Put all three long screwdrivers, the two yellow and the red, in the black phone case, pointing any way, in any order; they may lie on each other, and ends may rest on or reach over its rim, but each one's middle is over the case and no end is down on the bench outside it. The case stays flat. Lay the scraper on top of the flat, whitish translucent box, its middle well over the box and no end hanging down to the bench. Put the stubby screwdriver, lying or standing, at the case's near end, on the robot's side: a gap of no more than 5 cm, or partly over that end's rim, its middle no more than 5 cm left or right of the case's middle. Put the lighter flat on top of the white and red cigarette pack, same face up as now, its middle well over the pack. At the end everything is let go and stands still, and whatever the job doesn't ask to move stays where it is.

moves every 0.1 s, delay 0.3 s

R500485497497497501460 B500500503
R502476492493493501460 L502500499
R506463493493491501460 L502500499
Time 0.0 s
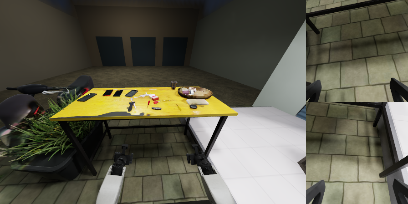C529 R585689364506561579599486503090e579658213 L444687366494560580599515496089e447658213 E500529

R512475496496495499480
R510476496496495499500
R504474492493493500500
R505471487491492500500
R512475495495496499500
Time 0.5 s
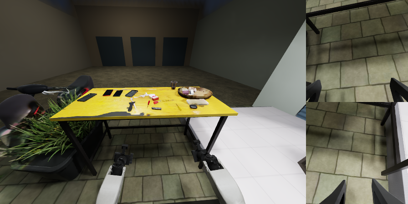C529 R584676362497567574598489514034e589656214 L444687366494560580599515496089e447658213 E500529

R514482497496498498500e601452518 L501497500
R511476492493495499500e606443523
R510467487490492499500e615427530
R513455486488490499500e620411536
R515458487489491499500e608414535
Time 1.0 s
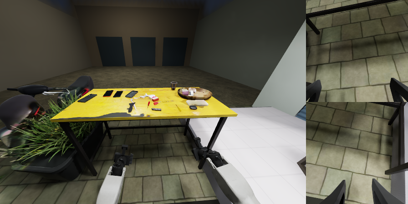C529 R581671360489571570597493523034e609650218 L444689366494560580599515496089e447658213 E500529

R516452483488490498500e608401537
R517446479486489499500e607389538
R518440476485488499500e604378538
R520446479487490498500e590386533
R522440476486489495500e585379533
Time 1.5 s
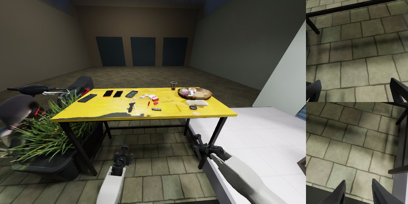C529 R580662359482574564595496531034e632636225 L444689366494560580599515496089e447658213 E500529

R524436473485487493500e581367534
R525432471485486491500e575357534
R527427469485486489500e569345533 L499499489499500500500
R529436471486489490500e559359525 L499499489
R531431465485488489500e556345523 L498502481498500499500
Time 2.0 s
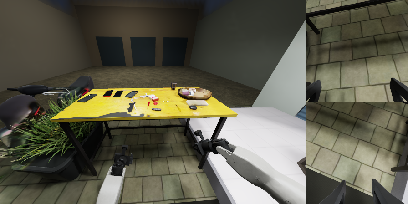C529 R578651355475579555590499543034e650616234 L444689366494560580599515496089e447658213 E500529

R534438466486490489500e550356517 L497502487
R539443468487492490500e546365511 L497500492
R541448469487495491500e542374505 L499500497
R543453470488496492500e539383500
R545448468487496491500e537378498 L499499493
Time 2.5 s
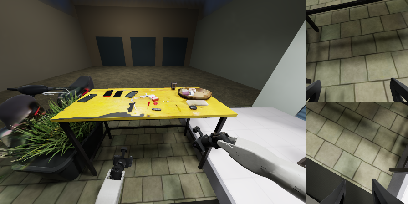C530 R574647354473582550585497553034e658604243 L444693359494561579599514497089e449661207 E500529

R545452470488497492500e534387495 L498499493
R545447468488496491500e532379494 L498500480498499500500
R545451469489497492500e529388491 L498501483
R545445467488496491500e527378491 L498502475498499499500
R545449468489497492500e525386489 L499502483
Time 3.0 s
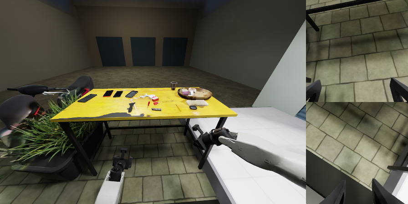C530 R574642352473585545581495558034e662591248 L444693357494561579599514497089e449661205 E500529

R545452470489498493500e524394486 L499499490
R545448468489498492500e522392483 L500501482498500499500
R545451470489499493500e521400481 L500499485
R545449469489498493500e520401478 L499500475497500499500
R543451469491497494500e519405476 L498500468497499499500
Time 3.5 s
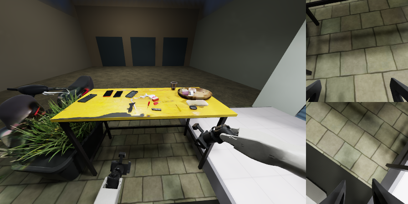C530 R574638350474587541578494562034e665580251 L443694349494563577599513498089e449659197 E500529

R542458469489498493500e516409480 L498498476
R539460470490497493500e515415479 L500499472497499499500
R536466471492496494500e513423479 L500497469497500499500
R533476473490497493500e510432484 L500493478e497464483
R530479474491496493500e509440485 L498498472497499499500
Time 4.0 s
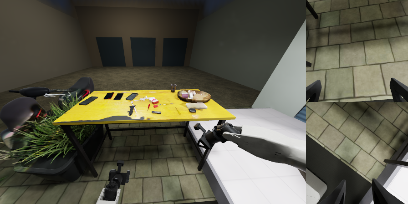C529 R573631351476590537575493565034e664567256 L438699341493566575599511499089e447654191 E500529

R526482477494495495500e507447487 L498498467496499499500
R522487483493496494500e504455493 L499493478
R516486488494496494500e502462496 L498497473497500500500
R509479496499496497500 L498497468497499499500
R504480501499498497500 L499494478
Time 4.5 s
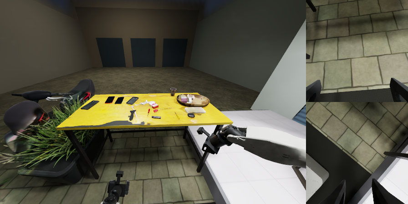C528 R584636340478593529572495570034e671562250 L444713325495569572600509498089e453653180 E500529

R505488496496499496500e498472504 L499501472497499499500e502461487
R504485494497497497500e498467504 L498500467496499499500e502455486
R504487495496498496500e496467508 L500493478e502456493
R503485496496499495500e496466508 L499497472497500499500e502455491
R503485495497497497500e496466507 L499497468497500499500e503454489
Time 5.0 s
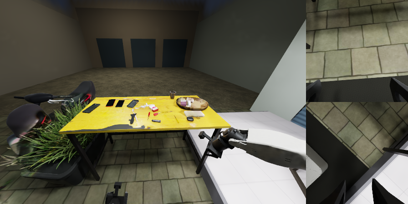C529 R583638337481595525568494573034e666558248 L439722316496572570600508497089e446648175 E500529

R502487496496498495500e495467510 L500493478e503457496
R504487496495498495500e496467509 L499498472497499499500e503456495
R503486495496497497500e496467509 L499497467497499498500e503455492
R503488497496498495500e495468510 L500493478e503458499
R504487497496498495500e495468510 L499497472497500499500e503458498
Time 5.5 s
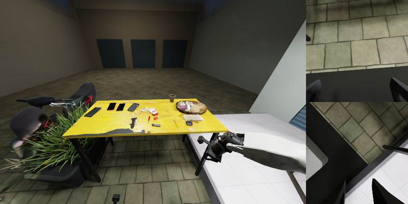C529 R587643337482596521562495578034e671558254 L442733303495574567600507500089e455644169 E500529

R502486495495497494500e495468510 L499497468496499499500e503457496
R502482494497496497500e496467507 L499494464497499499500e503455493
R503487497496498495500e494469510 L499496473e503459502
R504486496497498496500e495468509 L499498471497500499500e503460502
R502489497497499495500e493470511 L500495484e503464510
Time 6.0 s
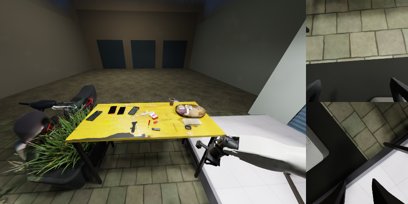C529 R584655333485598516557495582034e666564254 L439749290497577564600504500089e450647165 E500529

R502484496496499495500e495468509 L499493480499499499500e502463508
R503478494497496497500e496466505 L499494472497499499500e502461505
R503480496496498495500e495467507 L499494479e502464510
R504478497498498497500e496466505 L500496474e503463509
R504485497497500495500e494469508 L500495483e503466516
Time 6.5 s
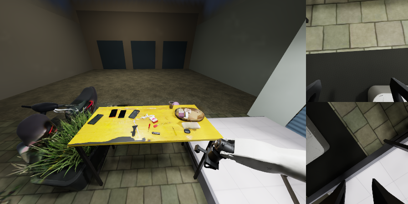C529 R586660330488599512552496585034e667565256 L440760276497579561600503501089e454644163 E500529

R504479496497498497500e496467507 L501494481498500499500e503466515
R503485497496499495500e494469510 L502493491e502469522
R504481498498498497500e494468508 L501493487499500499500e502468521
R503487499497499495500e492471511 L501494492e502470526
R502487497497499496500e493471510 L501494491e503470527
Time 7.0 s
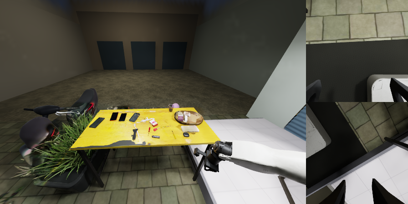C529 R589666328490599508549498587034e667568256 L441775264498581558600502501089e455647165 E500529

R503484499497498495500e492470510 L502494497e503471532
R503481498497498495500e493469509 L503493502e503472537
R504481500497498495500e493469509 L503493505e503473541
R504485500497499496500e492471510 L502492506e503472545
R502487500498499496500e494477508 L502492505e502478533
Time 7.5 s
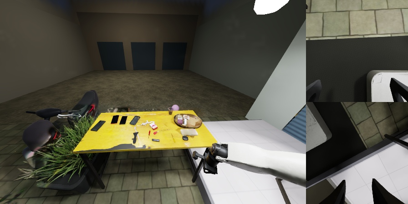C529 R588673328494600505545498590034e663571260 L438789260498582557600501501089e454651174 E500529

R502489499498499497500e494478507 L502493505e502478537
R502489498498499497500 L501495504
R503490499498499497500 L499497504
R504491500498499498500 L500501502
R503494500 L500504496
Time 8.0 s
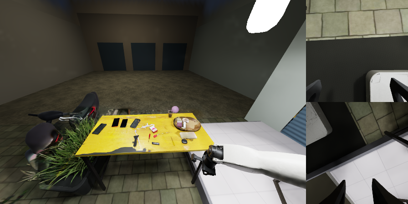C528 R588678331498600502541499591034e661573266 L439797263499582557600501501089e455654189 E500529

R502497500 L501501503
R502500500 L501504498
R502500500 L501503498
R502500500
R502500500
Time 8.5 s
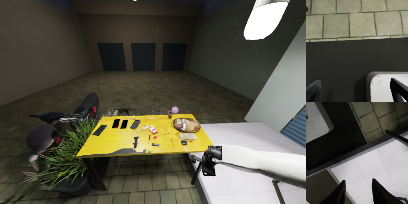C529 R583681326499600500540501592034e654575262 L433803260499582558600501501089e449657192 E500529

R502500500
hold
hold
B505501502
B509503505
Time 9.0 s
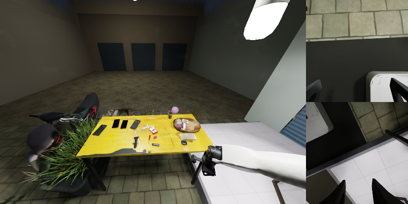C529 R584681326499600500540500592034e654575262 L433803260499582558600501501089e450657194 E500529

B514504506
B517505507
B519506508
B519506508
B519506508
B519507508
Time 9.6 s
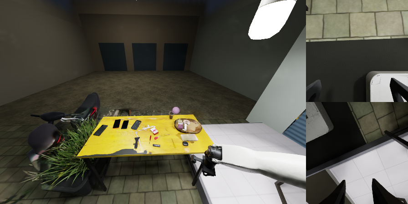C530 R585685327499600500540501592034e656578264 L435806261499582558600501501089e452660194 E500529

B519507508
B520507508
B520506508
B520506508
B520506508
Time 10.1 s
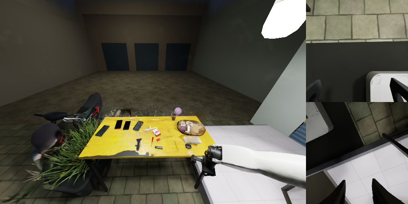C529 R583684331499600500540501592034e654577267 L433805264499582558600501501089e449659198 E500529

B519506508
B519507508
B519507508
B519507508
B519506508
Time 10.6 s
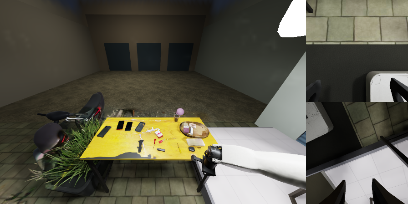C529 R587685328499600500539501592034e658578265 L437807261498582558600501502089e454660195 E500529

B520506508
B520506508
B520506508
B519507508
B519507508
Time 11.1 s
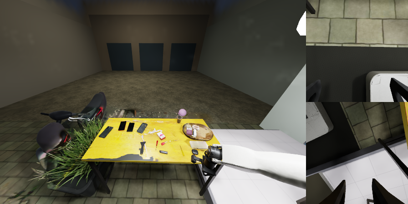C530 R588683329499600500540501592034e659576265 L438805262499582558600501501089e455658196 E500529

B519507508
B519506508
B520506508
B520506508
B520506508
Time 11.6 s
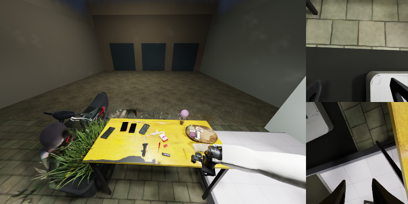C529 R588683329499600500540501592034e659577266 L438805262499582558600501501089e455658196 E500529

B519506508
B519506508
B519506508
B519507508
B520507508
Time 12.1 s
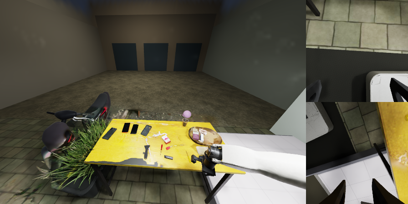C529 R587680330499600500539501592034e659573267 L438802262498582558600501502089e455655196 E500529

B520507508
B520506508
B519506508
B519506508
B519506508
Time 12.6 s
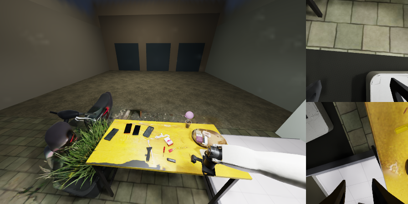C529 R589682329499600500540501592034e660575265 L439804262499582558600501501089e456657196 E500529

B519506508
B520506508
B520506508
B520506508
B519507508
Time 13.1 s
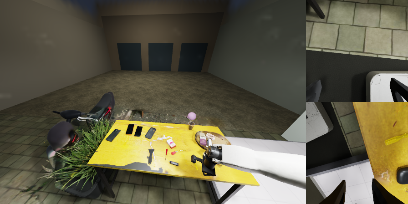C529 R587685331499600500538501592034e659578268 L438807262498582558600501502089e455660196 E500529

B519507508
B519507508
B519506508
B520506508
B520506508
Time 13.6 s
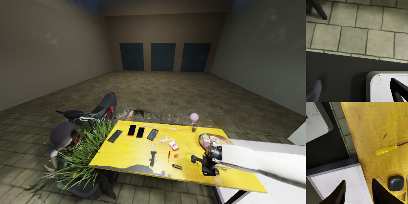C529 R587683332499600500539501592034e659576269 L437805264498582558600501502089e455658198 E500529

B520506508
B520506508
B519506508
B519506508
B519506508
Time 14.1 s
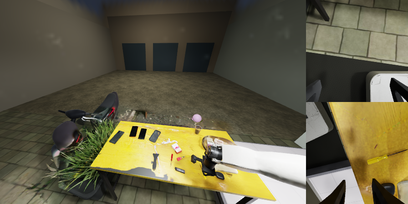C528 R586679327499600500539501592034e657572264 L436801260498582558600501502089e453654193 E500529

B519506508
B520506508
B520506508
B520506508
B520506508
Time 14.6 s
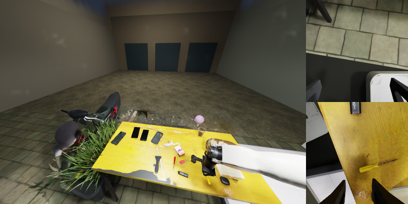C528 R587680331499600500539501592034e659573268 L438802264498582558600501501089e454655198 E500529

B519506508
B519506508
B519506508
B519506507
B520506508
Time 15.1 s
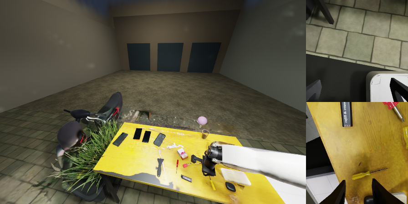C529 R588681330499600500538501592034e660575267 L439803261498582558600501503089e456656195 E500529

B520506508
B520506508
B520506508
B519506508
B519506508
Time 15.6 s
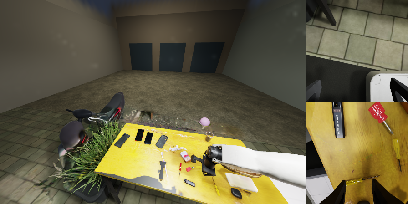C529 R588683328499600500539501592034e660576265 L439804260498582558600501502089e456658194 E500529

B519506508
B520506508
B520506508
B520506508
B520506508
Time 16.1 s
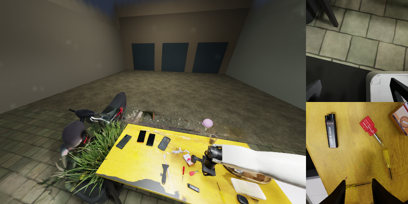C528 R588680332499600500539501592034e660573269 L439802264498582558600501502089e456655198 E500529

B519506508
B519506508
B519506508
B520506508
B520506508
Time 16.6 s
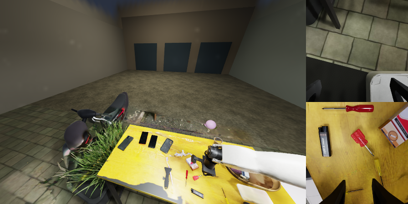C529 R586682327499600500540501592034e657576263 L436804262499582558600501500089e452658195 E500529

B520506508
B520506508
B519506508
B519506508
B519506508
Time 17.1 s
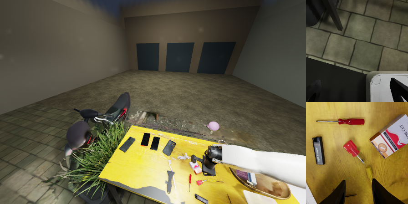C529 R587680324499600500540501592034e658574260 L437802258499582558600501501089e453655192 E500529

B520506508
B520506508
B520506508
B520506508
B519506508
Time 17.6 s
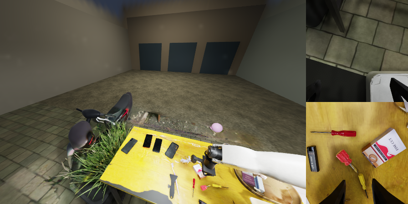C529 R588682329499600500539501592034e659575265 L438804262499582558600501501089e455657195 E500529

B519506508
B519506508
B520506508
B520506508
B520506508
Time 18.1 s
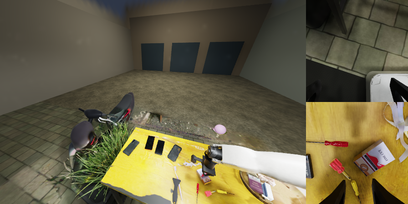C530 R587681331499600500538501593034e659574269 L439803262498582558600501503089e456656196 E500529

B515504505
B510503503
B505502501
hold
hold
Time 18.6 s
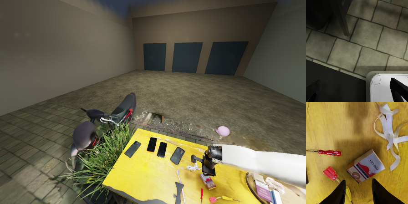C529 R589681328499600500540501592034e660574264 L439802261499582558600501501089e455656195 E500529

E274656
E274656
E309614
E380540
E453504
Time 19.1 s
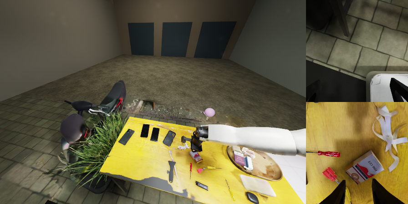C537 R576679336499600500529501596034e655572281 L435801252492582557599501513089e460654188 E489539

E494502
hold
hold
R512503502500498501500 L500502500
R525507505499497502500 L500505500
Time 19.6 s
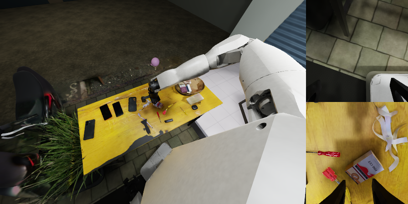C560 R503678349499600499463501593034e599572354 L444800196458582540570501571089e502653161 E455560

R536510507498497502500 L500507501
R540512506498497501500e537504485 L499508504
R537511505499497501500e535505484 L499508505
R537513503498496502500e534504484 L498507506
R542516500497496501500 L498504505
R543515502498497500500 L498503505e488499514
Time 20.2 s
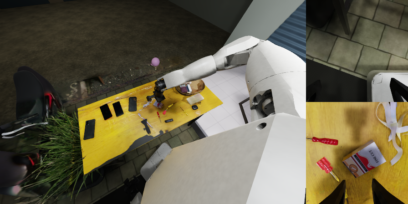C560 R513681353495600499458499591034e609572350 L444803194458582539570501572089e497654166 E455560

R536511505498497501500 L500501504
R532508507499497502500e526499485 L497501499e493499510
R532508509499497502500e526500484 L494499499
R536511506499496502500e526499484 L495500499e495499508
R540516498497497500500e523499485 L495498501
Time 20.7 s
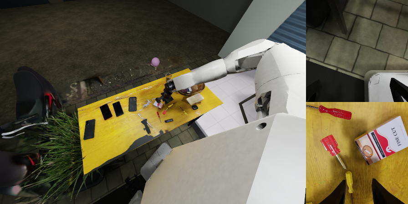C560 R529687354492600494451501587034e622572344 L446806196459582541570500571089e490655174 E455560

R539515500498498499500e520497487 L495499500e495498508
R530511502499498500500 L496499498
R522510500 L499500501
R516507500499499500500 L501500504
R508503503
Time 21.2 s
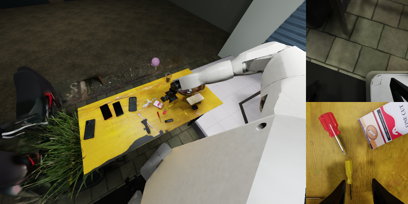C560 R539691357488599493447499585034e629572339 L444806195459582540570501571089e486655177 E455560

R506502503 L500501499
R504504502
R501506502
R500508501
R501510499
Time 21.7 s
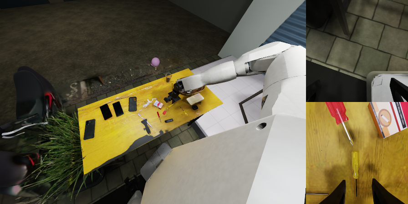C560 R544693357488599492446500584034e632571338 L444806196458582540570501571089e486654178 E455560

R499508497
R500505497
R500502499
hold
hold
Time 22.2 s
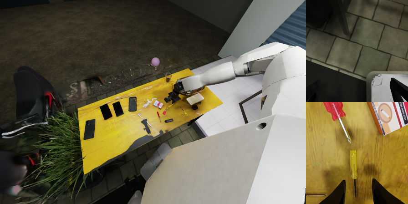C560 R545695358488599493446500584034e631572338 L444806196458582540570501571089e486654178 E455560

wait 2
R499509496500499500500
R498515494
R498521491499498500500
R497522490
R498514495
R498512497e499512497
R499512499e499513497
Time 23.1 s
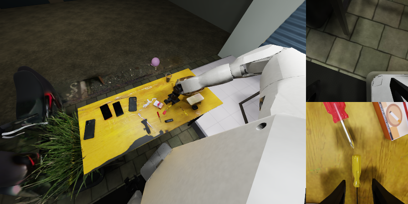C560 R545701356488599492445500583034e630574338 L444806196458582540570501571089e486654178 E455560

R503517498
R506516490
R502511492
R497506500
R497507502
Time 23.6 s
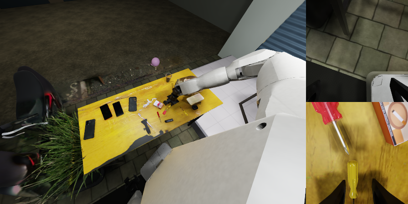C560 R544706356488599493445499583034e628579338 L444806196458582540570501571089e486654178 E455560

R497508501
R497508500
R498506500
R498504499
R498504499
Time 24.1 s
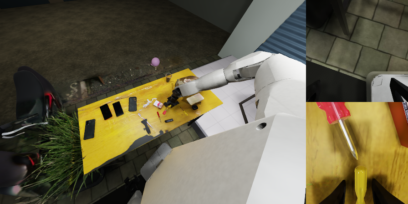C560 R545710355489599492444500583035e627581338 L444806196458582540570501571089e486654178 E455560

R497504499
R498504499
R498504499
R497504499
R498504499
R498504499
R498501499500499501472
R498498499500499501472
R495498503502499501485
R494499506503500501494
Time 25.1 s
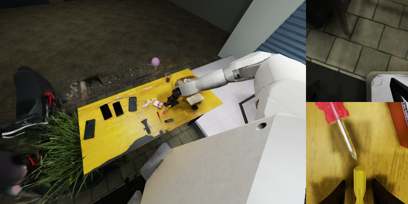C560 R545710355489599491444502583029e627581338 L444806196458582540570501571089e486654178 E455560

R495499504502500501494
R496500503502500501494
R495488502501498501490
R495477501
R490469500500494501490
